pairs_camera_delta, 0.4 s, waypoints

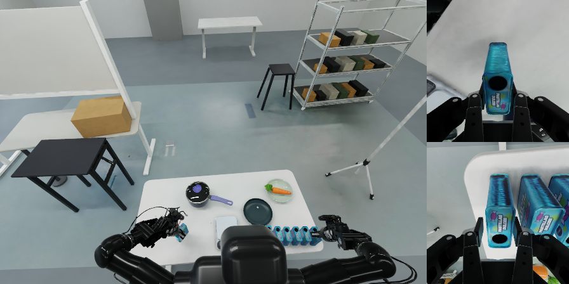R 615 551 1108, 3 47 88, -100 2 3, 44. L -193 526 1102, 20 49 85, -80 -42 43, 36. Camera 1296, -3 -69 -73

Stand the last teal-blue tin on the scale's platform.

R: position x=-9 y=-40 z=-19 rotation rx=+0.7 ry=+0.0 rz=+0.2 grip=-1 | L: position x=+107 y=-10 z=+7 rotation rx=+0.3 ry=+13.5 rz=+14.6 grip=-36
